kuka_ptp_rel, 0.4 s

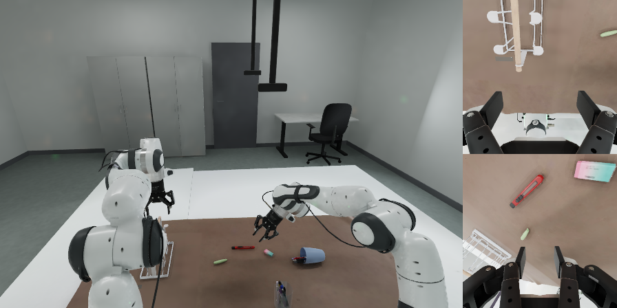R joints 21 20 -1 -101 45 125 40, 577 -30 133, -8 61 -79, -69 -61 -39, 42. L joints -4 -2 3 -93 -2 84 0, 513 436 337, -15 -3 -99, 5 -100 3, 88. Camera -411 180 976, 93 -7 -36, -7 -100 0

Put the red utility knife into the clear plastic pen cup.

R: PTP_REL {A1 1.56, A2 4.29, A3 -1.45, A4 3.58, A5 1.08, A6 2.59, A7 15.43}
R: GRIP(41.8)
L: GRIP(88.0)
